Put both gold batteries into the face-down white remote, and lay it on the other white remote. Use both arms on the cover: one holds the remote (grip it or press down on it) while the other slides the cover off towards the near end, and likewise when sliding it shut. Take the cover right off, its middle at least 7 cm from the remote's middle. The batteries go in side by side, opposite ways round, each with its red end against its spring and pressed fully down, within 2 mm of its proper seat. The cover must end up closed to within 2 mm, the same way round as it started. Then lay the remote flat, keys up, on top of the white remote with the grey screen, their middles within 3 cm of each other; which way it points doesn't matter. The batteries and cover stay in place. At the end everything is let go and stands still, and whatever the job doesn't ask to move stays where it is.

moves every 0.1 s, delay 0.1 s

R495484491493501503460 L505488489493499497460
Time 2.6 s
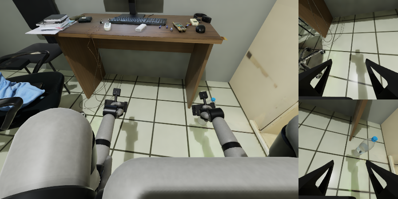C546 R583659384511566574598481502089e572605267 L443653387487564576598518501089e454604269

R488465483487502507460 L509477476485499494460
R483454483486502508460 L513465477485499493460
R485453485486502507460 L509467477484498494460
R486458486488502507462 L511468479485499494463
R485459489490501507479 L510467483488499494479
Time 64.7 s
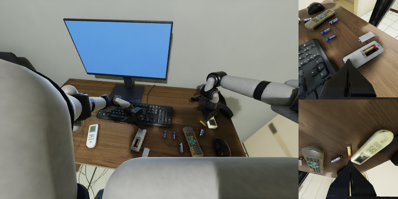C545 R578635346509598483588500547000e598547297 L492639336555562444427503431000e451556304

L496506493
L495506493
L496506493
L497506493
R497505506500496500525 L497505494
R493510512500493499525 L497505494
R492509511500493499519 L496506493
R493509506500495500500e484491510 L496506493
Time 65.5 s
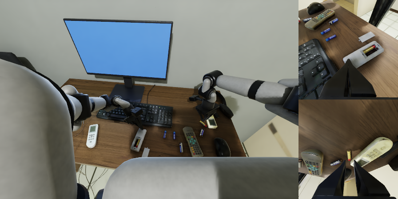C545 R576638349510598483586501552024e594547299 L492639336555562444427503431000e451556304

R498509505e487490508 L497505494
R500507504500499499500 L497505494
R496505504 L497506493
R498506501 L496506493
R501507498 L496506493
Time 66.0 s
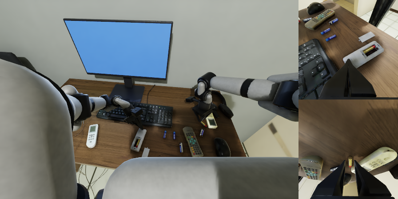C545 R575642352510598483584501554024e590546302 L492639336555562444427503431000e451556304

R502508498e494497503 L497506493
R502509498e492497503 L497505493
R500504498 L497505494
R498500500 L497505493
L497506493
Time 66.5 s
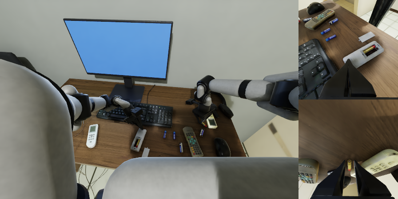C545 R576645351511598483584500554024e588546303 L492639336555562444427503431000e451555304

L497506493
L497505494
L497505494
L497506493
L496506493
L496505494
L497505494
L497506493
L496506493
L496506494
L497505494
L496506493
R500499501500500500482 L495506493
R501499501500500500482 L496506493
R501499500500500500493 L497505494
R503498500 L497505494
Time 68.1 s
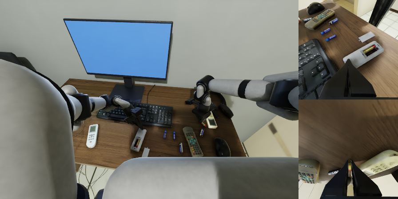C545 R575645351511598483584500554008e588545303 L492639336555562444427503431000e451556304

R503493501 L497506493
R502488501e499487501 L496506494
R497482499501494500500e503480499 L496506494
R493479499502488500500 L496506493
R488478496503484501500 L495506493
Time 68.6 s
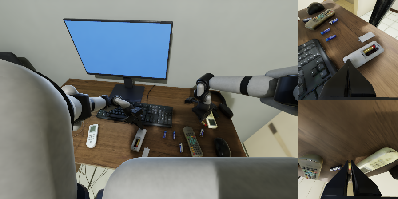C545 R572640350511598485579501561009e589540302 L492639336555562444427503431000e451556304

R488480495503482501500 L495506493
R490481493503482501500 L496506493
R490481494503482501500 L497505494
R488483494503482501500 L497505494
R487484494503482502500 L497506493
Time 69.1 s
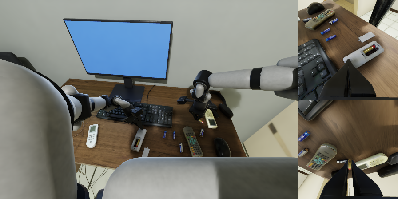C545 R564631347512599494555499584009e592530300 L492639336555562444427503431000e451556304

R485487493502482502500 L496506493
R485489493502482501500 L496506493
R482492492502481502500 L497505494
R479495491501481503500 L497505493
R480497491501481502500 L496506494
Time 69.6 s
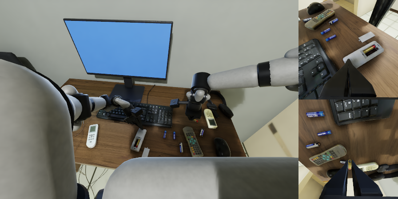C545 R554627344508600500527498596009e592523298 L492639336555562444427503431000e451556304

R480498491501481502500 L497505494
R476498489500481503500 L496506493
R476498490501481503500 L496506493
R477498490501480503500 L496506494
R477499489500480502500 L497506493
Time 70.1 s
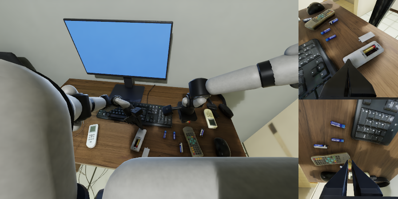C545 R542627339500600504491496599010e590519298 L492639336555562444427503432000e451556304

R477498489500481502500 L496506493
R476498489501481503500e496498501 L496506493
R476499487500480503500e497499501 L496505493
R476500484499481502500 L497505493
R475501482499481502500 L497505494
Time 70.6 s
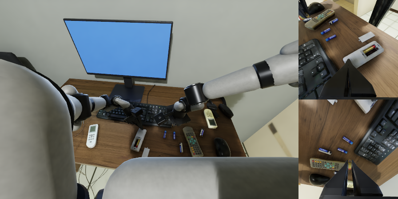C545 R529627334494600504459494591010e587517299 L492639336555562444427503432000e451555304

R472499482500480502500 L497506494
R473499481499480502500 L497506493
R472499480498480502500 L496506493
R472500481498481502500 L496506493
R473500481499481501500 L497505494
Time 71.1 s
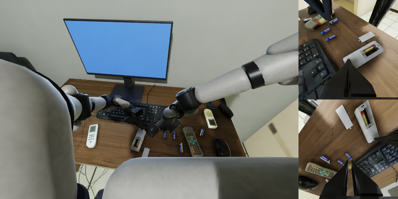C545 R514626325487599499431491572010e581517302 L492639336555562444427503432000e451555304

R474501480499481501500 L497506493
R473501479498480502500 L496506494
R471500480498480502500 L496506494
R471500484499481502500 L496506493
R482500491500489501500 L495506493
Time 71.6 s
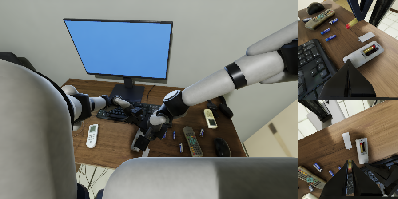C545 R499626314484598491411489544010e573519305 L492639336555562444427503432000e451555304

R481503496500493501500e490511506 L496506493
R477505499500493501500e487515507 L497505493
R476504498500493501500 L497505493
R481507499500496500500 L497506493
R487510504 L497506494
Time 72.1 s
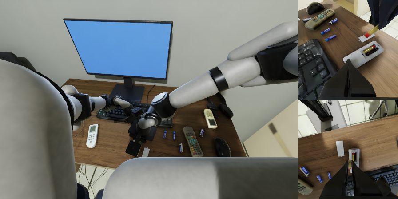C545 R489629312483598489407488535010e567524308 L492639336555562444427503432000e451555304

R490510505 L497505494
R491507503 L496506494
R492505504 L496506493
R494505504 L495506493
R495505504 L496506493
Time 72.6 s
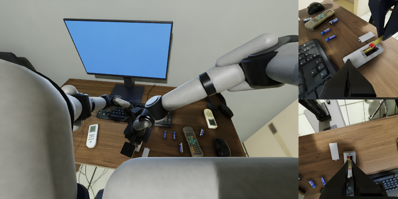C545 R485633314483598489407488535010e563528309 L492639336555562444427503432000e451555304

R495505504 L497506494
R494504504 L497506494
R496502504 L496506493
R498500503 L495506493
R500500503 L496506493
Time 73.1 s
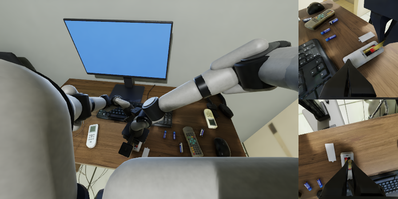C545 R483635314483598489407488535010e561530310 L492639336555562444427503432000e451555304

R500500503 L497505494
R500500503 L497505494
R500499502 L496505494
L496506494
L496506493
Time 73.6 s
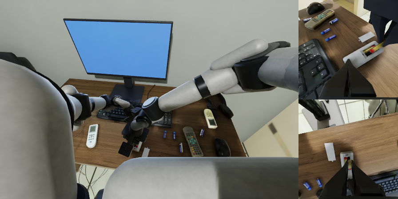C545 R483635315483598489407488534010e561531310 L492639336555562444427503432000e451555304

L496506493
L496505494
L497505493
L497506494
L497505494
L496506494
R501505500501500499500 L496506494
R502510499503500498500 L495506493
R502512498 L495506494
R502512497 L496506494
R501508502 L496506493
R500505503 L495506493
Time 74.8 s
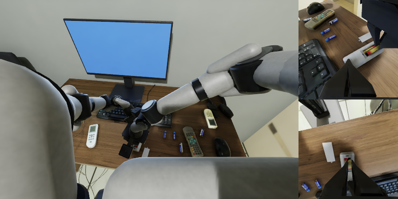C545 R483638316486599492407489535010e560533310 L492639336555562444427503432000e451555304

R500503502 L496506494
R502502504 L497506493
R503501505 L496506493
R503502504503500500500 L495506494
R502503502506500499500 L496506493
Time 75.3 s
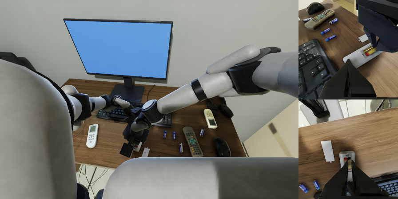C545 R483639317485599491406489534010e559533310 L492639336555562444427503432000e451555304

R501503502507500499500 L496506493
R502504501507500498500 L496506493
R502503501508500498500 L497506493
R502503501508499498500 L496506493
R502502501505499498500 L496506493
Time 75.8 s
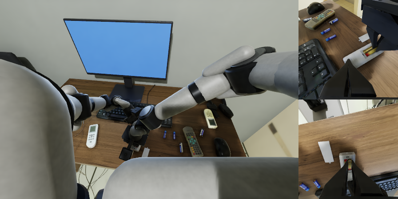C545 R483641316488599502406488532010e557533310 L492639336555562444427503431000e451555304

R502501501 L496506493
R502501502 L496506493
R502501502 L496505493
R502501502 L496506493
R502501502 L498505493
R502501501 L497505493
R502501502 L497505493
R502500502 L497505493
R502500502 L497506493
L497505493
L497505493
L497506493
R499500498500501500507 L498505493
R498501495500501500507 L497505493
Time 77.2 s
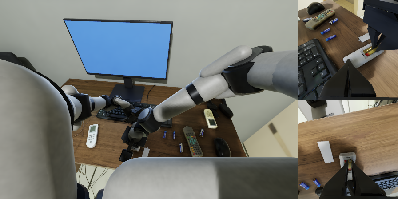C545 R483641316489599505406488531010e556533310 L492639336555562444427503431000e451555304

R496498495499501500505 L497506493
R495495495 L497506493
R497491497 L497506493
R499488497499500498500 L496506493
R499489500499499493500 L496506493
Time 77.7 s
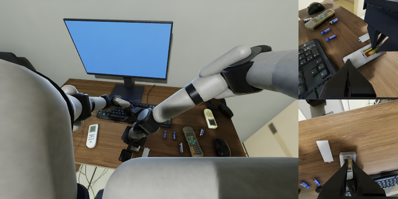C545 R484640318491599507406489532014e554532310 L492639336555562444427503431000e451555304

R495491499498499490500 L496506493
R491493497498498492500 L496506493
R490494494498498498500 L496506493
R495497492 L496506493
R496498492 L496506493
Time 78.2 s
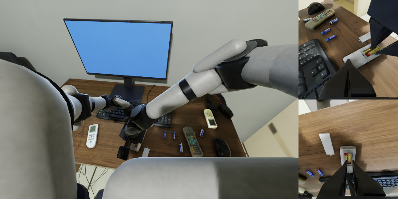C545 R484638320502600508405499531014e551530310 L492639336555562444427503431000e451555304

R496498492 L496506493
R496498492 L496505493
R496498494 L496506493
R498498497 L497506493
R499498498 L497505493
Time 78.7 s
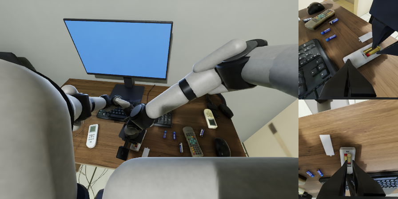C545 R483638319501600506405499531014e551530310 L492639336555562444427503431000e451555304

L496506493
L497506493
L497505493
L496505493
L497506494
R499500494496502505500 L497505493
R499501490493503510500 L496506493
R501502496495503508500 L496506493
R504504498496503506500 L497505493
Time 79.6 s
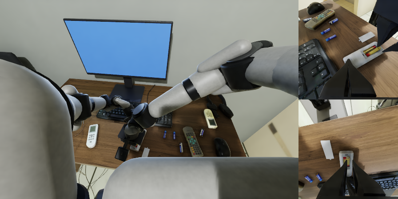C545 R483638316494600500406494533014e554531310 L492639336555562444427503431000e451555304

R499502497495503509500 L496505493
R501505498496503506500 L497505493
R504508501 L497506493
R502507501 L497505493
R501505503 L497505494
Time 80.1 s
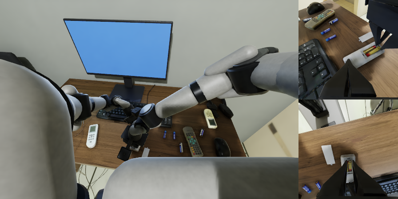C545 R482639314486599494407489536014e559533310 L492639336555562444427503432000e451555304

R501503504 L497505494
R501502503 L497506493
R500502502 L496506493
R500502502 L496505494
R501501502 L496505493
R501501501 L496506493
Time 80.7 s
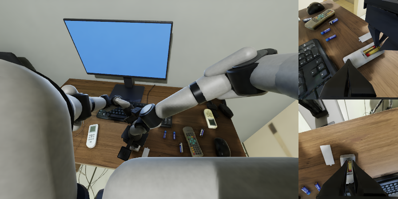C545 R482640314485599494408488537014e559534310 L492639336555562444427503432000e451555304

L497505494
L497505494
L496506493
L496506493
L496505493
L496506494
L497505493
L496506493
R500499502500500500492 L496506493
R500498505500501500492 L497505493
